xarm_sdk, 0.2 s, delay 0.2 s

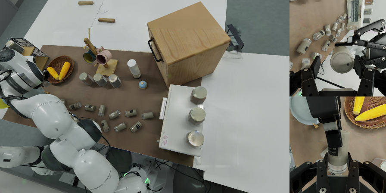R 472 275 264, 2 40 -92, 94 -33 -12, 40. L 485 315 275, -19 -88 -43, -10 -42 90, 67. Camera 246 -572 936, 31 23 -92, 20 -96 -17
right.set_servo_cartesian([472.4, 275.4, 263.7, -172.8, -22.3, 68.1])
right.set_gripper_position(387)
left.set_servo_cartesian([485.2, 315.1, 275.4, 115.3, -0.8, -12.3])
left.set_gripper_position(651)

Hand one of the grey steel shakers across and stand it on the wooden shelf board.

right.set_servo_cartesian([472.2, 275.4, 263.7, -172.8, -22.3, 68.2])
right.set_gripper_position(7)
left.set_servo_cartesian([483.9, 311.6, 276.5, 115.4, -1.2, -12.0])
left.set_gripper_position(657)
